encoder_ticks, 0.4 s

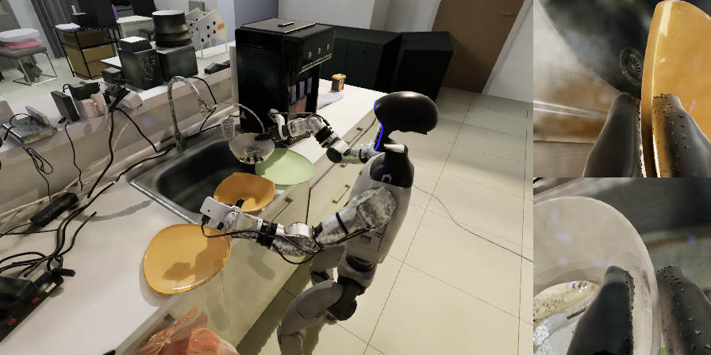R joints -55 -34 -11 25 62 63 -20, 470 -203 123, 91 16 -39, -4 -89 -46, 8. L joints -47 26 16 36 -49 68 -20, 426 128 50, 66 -63 -40, -18 -66 73, 7. Camera 20 682 683, 34 -72 -61, -91 -42 0
1421,1658,1926,2327,2757,2764,1825,8,1517,2342,2232,2458,1494,2826,1822,7

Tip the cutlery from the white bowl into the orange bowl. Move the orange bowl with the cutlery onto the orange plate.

1302,1667,1982,2480,2704,2724,1886,0,1517,2342,2232,2458,1494,2826,1822,0
